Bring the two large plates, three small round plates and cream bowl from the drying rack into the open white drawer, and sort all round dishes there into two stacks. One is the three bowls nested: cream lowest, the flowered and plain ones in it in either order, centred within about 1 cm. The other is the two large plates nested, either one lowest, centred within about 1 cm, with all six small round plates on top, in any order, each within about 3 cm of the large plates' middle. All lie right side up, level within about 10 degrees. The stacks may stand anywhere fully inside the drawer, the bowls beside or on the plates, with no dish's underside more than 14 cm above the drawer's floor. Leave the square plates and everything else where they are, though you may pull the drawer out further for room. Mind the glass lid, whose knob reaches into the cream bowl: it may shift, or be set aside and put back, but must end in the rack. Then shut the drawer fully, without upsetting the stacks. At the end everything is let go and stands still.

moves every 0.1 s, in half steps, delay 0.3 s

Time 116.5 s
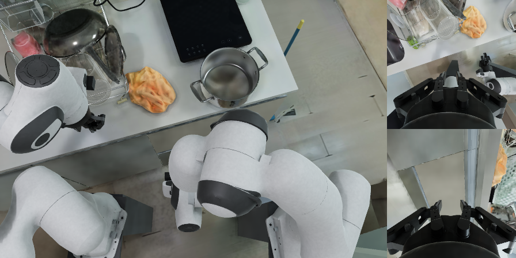C573 R492803319496555584498416554051e519653280 L426705313491600499600509496030e370651211

done
